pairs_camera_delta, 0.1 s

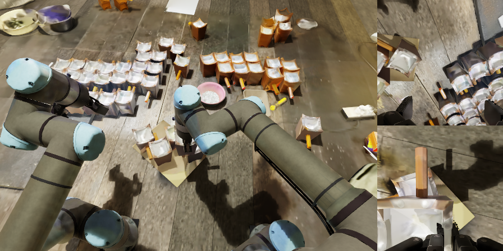R -8 77 860, -1 50 86, 9 86 -50, 11. L -328 -81 763, 4 7 100, -84 -54 7, 87. Camera 1009, 1 -55 -83

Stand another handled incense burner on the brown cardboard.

R: position x=-37 y=+46 z=-31 rotation rx=+0.1 ry=-6.9 rz=-10.4 grip=-11 | L: position x=+0 y=+0 z=+0 grip=+1
